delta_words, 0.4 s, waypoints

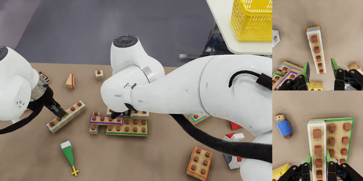R -30 734 476, 0 100 -3, -6 -3 -100, 32. L -286 703 465, 17 97 18, -72 0 70, 52. Camera 778, 0 78 62, 100 0 0

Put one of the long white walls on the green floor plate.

R down 9 tipaway 0 close 32 L right 0 close 1
